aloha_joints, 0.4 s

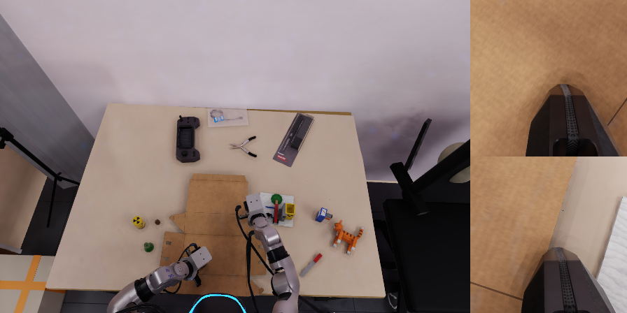R joints -65 -25 26 31 51 54 -11, 436 -77 36, 67 24 -70, 33 -94 0, 0. L joints -35 55 -31 -35 -62 68 6, 235 74 14, 35 -46 -82, -80 -60 -1, 0. Camera 67 -23 1098, 48 1 -87, 5 -100 2
[-0.610, 0.964, -0.533, -0.607, -1.089, 1.179, 0.102, 0.00, -1.132, -0.441, 0.460, 0.540, 0.887, 0.946, -0.192, 0.00]

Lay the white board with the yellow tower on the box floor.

[-0.615, 0.963, -0.537, -0.601, -1.095, 1.190, 0.096, 0.00, -1.195, -0.384, 0.504, 0.657, 0.837, 0.873, -0.135, 0.00]
